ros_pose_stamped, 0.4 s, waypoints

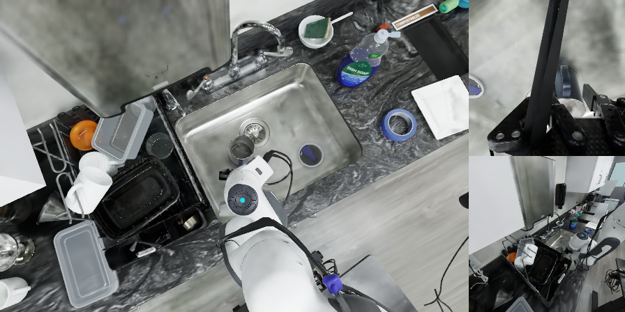R 624 -103 -19, 28 -21 -94, 63 78 1, 43. Camera 491 14 975, 19 -12 -97, -56 -83 0
pose: {position: {x: 0.6242, y: -0.1026, z: -0.0188}, orientation: {x: 0.328, y: 0.928, z: -0.055, w: 0.168}}
gripper: {position: 0.0433}

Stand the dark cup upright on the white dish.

pose: {position: {x: 0.6367, y: -0.1047, z: -0.0223}, orientation: {x: 0.334, y: 0.923, z: -0.064, w: 0.179}}
gripper: {position: 0.0440}
